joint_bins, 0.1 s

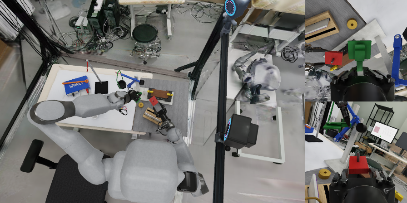R joints -74 66 10 116 -10 -14 -11, 486 -29 149, 83 51 -23, 56 -72 41, 52. L joints -77 -53 124 -119 60 -7 11, 520 92 244, 54 -38 -75, 64 76 8, 16. Camera 62 -32 1294, 36 2 -93, 10 -99 1

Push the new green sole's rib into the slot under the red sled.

128 128 128 128 128 128 128 30 134 117 119 134 124 129 130 0
